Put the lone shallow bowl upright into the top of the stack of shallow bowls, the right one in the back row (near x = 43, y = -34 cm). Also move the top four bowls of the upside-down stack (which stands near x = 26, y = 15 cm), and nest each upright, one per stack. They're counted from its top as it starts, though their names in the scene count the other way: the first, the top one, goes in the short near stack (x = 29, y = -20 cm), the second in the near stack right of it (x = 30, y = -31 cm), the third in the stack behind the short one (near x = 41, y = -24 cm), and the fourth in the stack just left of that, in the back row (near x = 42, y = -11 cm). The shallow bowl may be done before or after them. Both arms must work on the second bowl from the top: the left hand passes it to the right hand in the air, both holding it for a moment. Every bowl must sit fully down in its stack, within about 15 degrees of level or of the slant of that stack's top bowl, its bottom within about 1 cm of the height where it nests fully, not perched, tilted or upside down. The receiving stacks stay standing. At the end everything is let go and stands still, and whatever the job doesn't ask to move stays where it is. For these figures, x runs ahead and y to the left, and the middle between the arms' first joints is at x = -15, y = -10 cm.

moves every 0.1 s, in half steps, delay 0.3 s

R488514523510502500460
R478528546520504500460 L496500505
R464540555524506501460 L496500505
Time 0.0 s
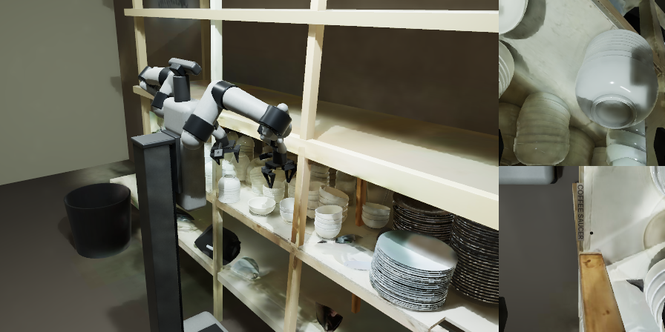C520 R531672657501600501581498559089e521587581 L478674729523596516404520521088e393577736

R460542557524506501480 L498500503
R465538551522506501500e511540523
R466536552522504501500e509536524
R475532557523504499500
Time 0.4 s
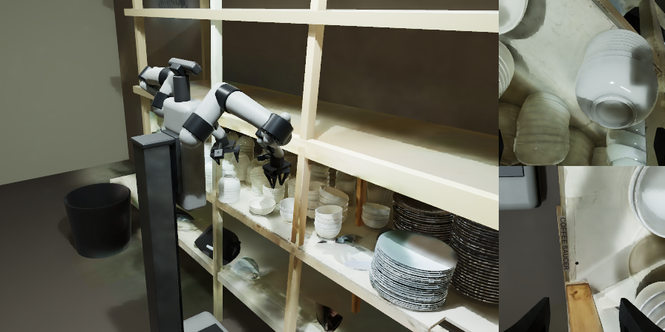C520 R528677666503599515583489555037e523594582 L478674729523596516404520521088e393577736

R473528560524504501500
R463538553523504502500
R464540555526504502500e497556520
R469534555524504501500e496548522
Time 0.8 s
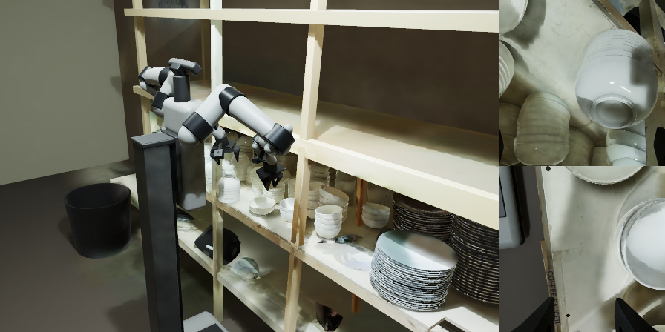C520 R523684677505595530584480550034e524604586 L478674729523596516404520521088e393577736

R469534552522504501500
R464534558524504501500
R466534552523504502500
R469532555524504501500
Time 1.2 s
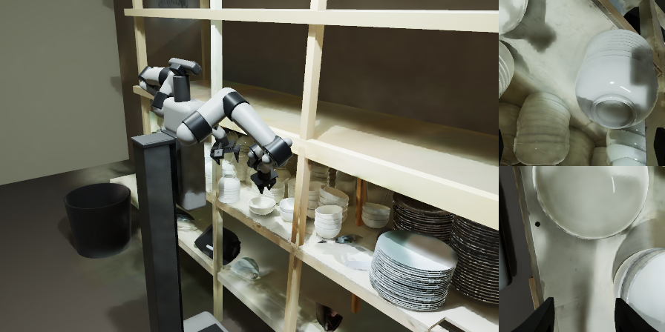C520 R517691687506589545586473543034e523615589 L478674729523596516404520521088e393577736

R474532558527506497500
R471530553523506499500
R469528552522504501500
R478524553523504499500
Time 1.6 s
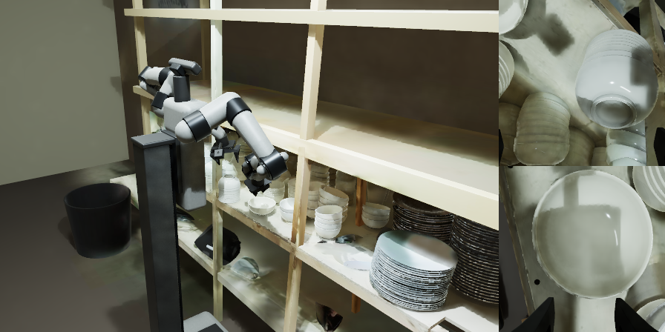C520 R511699697507581559588467535034e519627592 L478674729523596516404520521088e393577736

R478524546520504497500
R481518536516502499500
R485512531513502500500
R491508526511502498500e469536505
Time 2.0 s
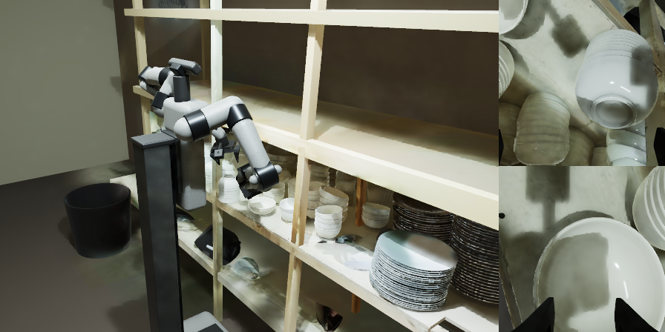C520 R506705707509571570589463527034e514638596 L478674729523596516404520521088e393577736

R492506521510502497500e467534501
R485508514506500502500
R486504515504500501500
R493504512504500498500
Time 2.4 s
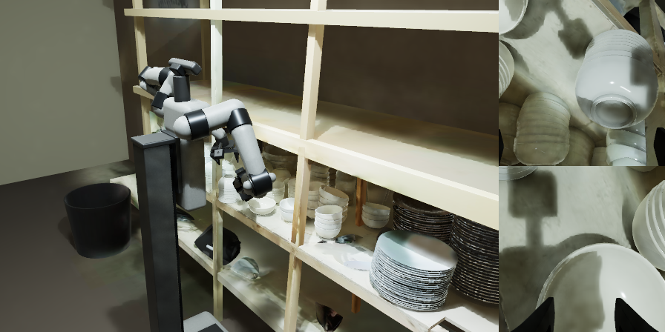C520 R505708712512565575589460521034e509645598 L478674729523596516404520521088e393577736

R495504514e480520500
R496504512506500499500e477520498
R490504510
R491500508
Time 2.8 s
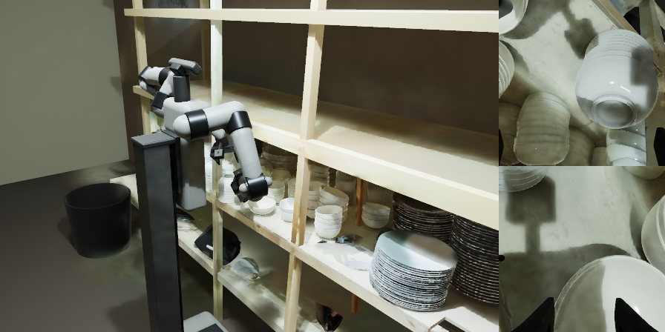C520 R502709714512563577589460520034e506648599 L478674729523596516404520521088e393577736

R498498506
hold
Re492504497
Re492504497
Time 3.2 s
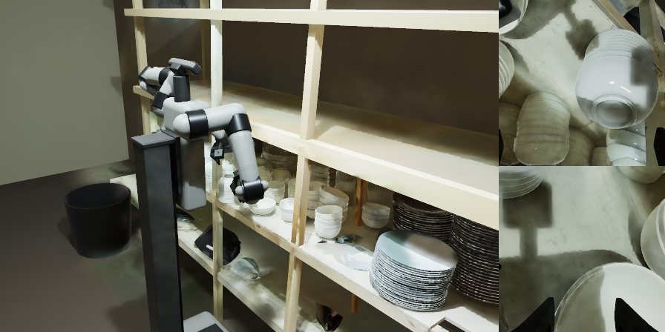C520 R502710716512562578590460518034e503651599 L478674729523596516404520521088e393577736

hold
R499496502
R500496503
hold
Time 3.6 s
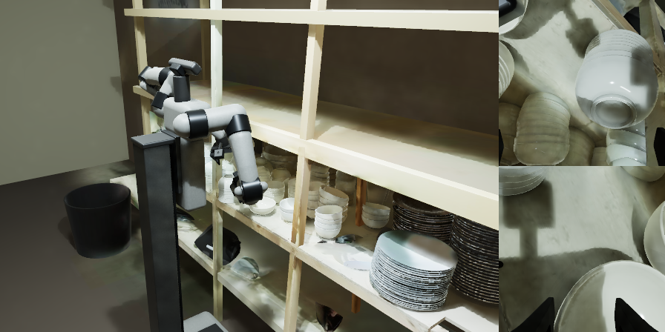C520 R502711715512562577590460519034e502651599 L478674729523596516404520521088e393577736

hold
hold
hold
hold
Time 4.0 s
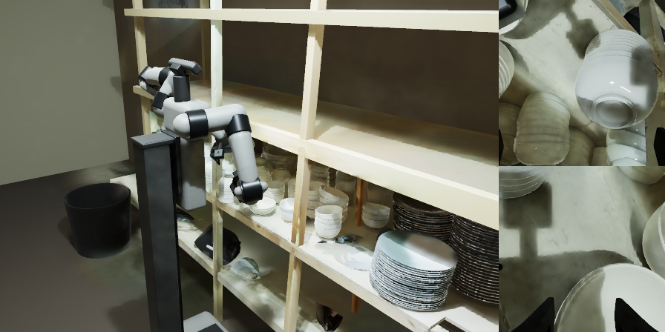C520 R502710716512562578589459519034e502651599 L478674729523596516404520521088e393577736

R501514498503500500500
R501530496
R500540493
R500538493
R503522500
R503514500e481514498 Le510486497
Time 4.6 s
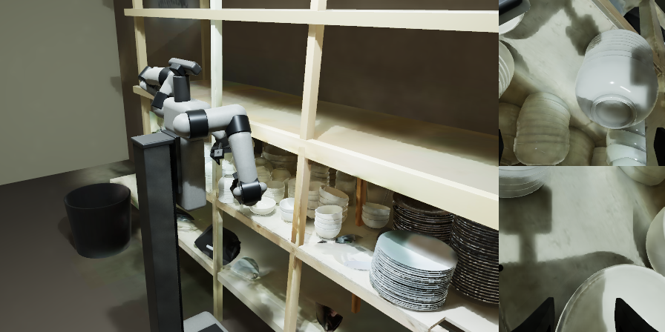C520 R501713716511561579589459519034e501652599 L478674729523596516404520521088e393576736

R501508498501500498465e484512495 Le510486497
R494508498502500501465 L508496506
R496500502502500501479 L508496503
R500498503500500500493 L495504494
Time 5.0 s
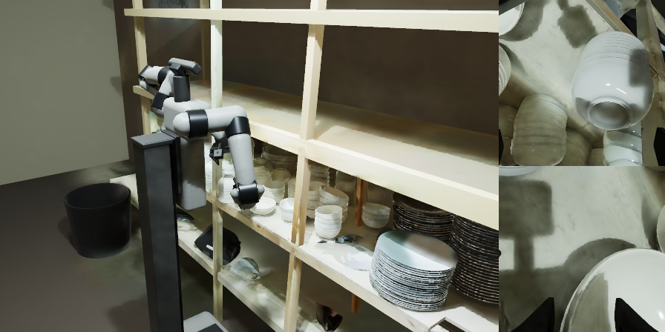C520 R503718715513561578589458518027e499654599 L477675729522596516404518520088e393575736

R499498502500500500492 L496504495
R500498503502500501492
R499484502 L501504508504500501500
R499468502 L498514516509500502500
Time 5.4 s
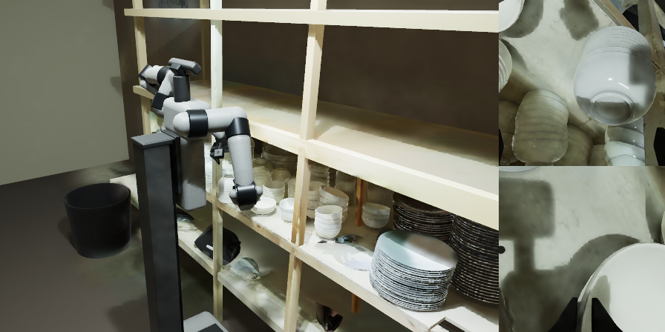C520 R502718715512561578589458518008e498654598 L478674730523596517404519521088e394575736

R511444498502502497492 L498520523513500502500
R528434496503506492492 L498524523515500504500
R545430493504510488492 L496524519514502505500
R556438489505514486492 L494522515511502506500
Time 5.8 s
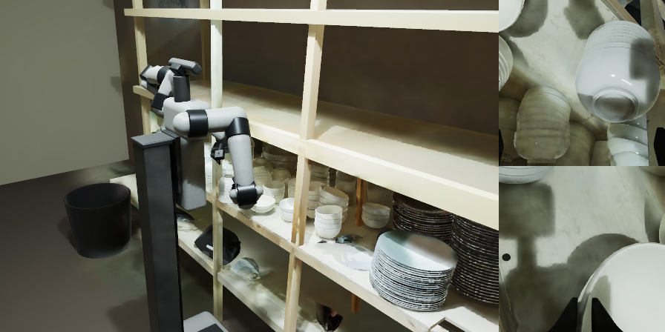C520 R501715715511560579589459519008e498654597 L479675732524595520404519522088e395576737

R558440486505514486492e499494477 L495518516509502504500e522500504
R562442487506514485492e495496476 L494518518509500504500e522500504
R561446485508514486492 L501512518510502503500
R558454483507514488492 L510508520512502501500
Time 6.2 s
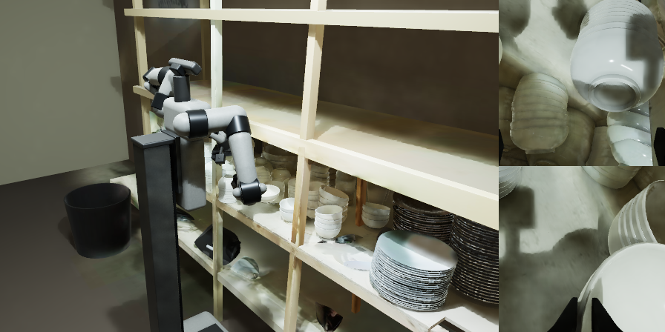C520 R508702714520557580588453512008e501651594 L479679735522593528404515524088e398578738

R541468488504510491492 L500508513508502503500
R546466489506510492492 L498510513508502503500
R557460487506512492492e495500486 L495512514508502503500
R572446486510516487492e494502485 L495516516510502503500
